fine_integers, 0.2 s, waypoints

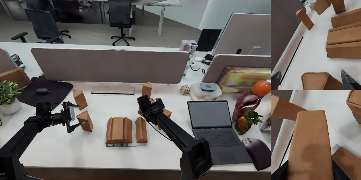R 441 -145 178, 70 -6 -72, -66 -45 -60, 68. L 364 237 205, 48 -79 -37, -84 -29 -47, 87. Camera -72 -56 878, 69 -2 -72, 1 -100 3
44100,-14478,17780,-22211,14067,-9537,6794,36431,23719,20531,17159,-16758,15705,8713

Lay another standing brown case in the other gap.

41286,-12143,17519,-23692,10869,-11342,5047,34656,27497,17754,17691,-13247,16403,8755
